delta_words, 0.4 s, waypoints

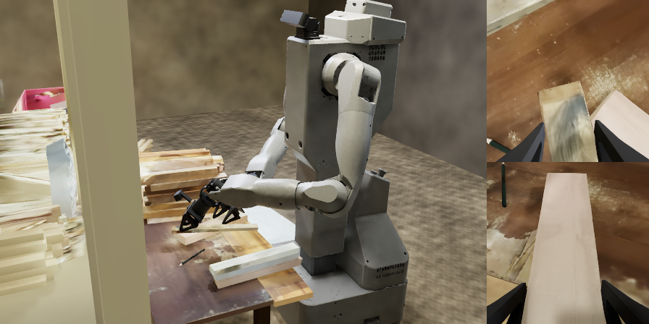R -97 933 1867, -65 54 -54, -64 -1 77, 62. L -225 880 1703, -63 77 11, 18 1 98, 43. Camera 979, 0 34 94, 100 0 0

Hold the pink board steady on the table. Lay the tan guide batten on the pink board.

R right 1 down 12 near 3 tipaway 0 close 41 L left 54 up 1 away 44 cw 4 close 43
